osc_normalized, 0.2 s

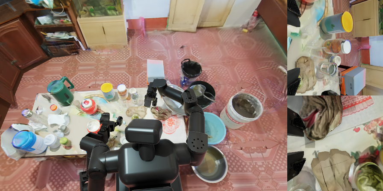R 507 -83 72, -3 2 -100, 39 92 1, 32. L 368 211 223, 80 -16 -58, -19 -98 1, 82. Camera -123 16 1335, 50 -3 -87, -10 -100 -2

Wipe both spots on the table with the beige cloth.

[0.039, -0.148, -0.020, -0.002, 0.021, -0.031, 0.45, 0.000, 0.000, 0.000, 0.000, 0.000, 0.000, -1.00]
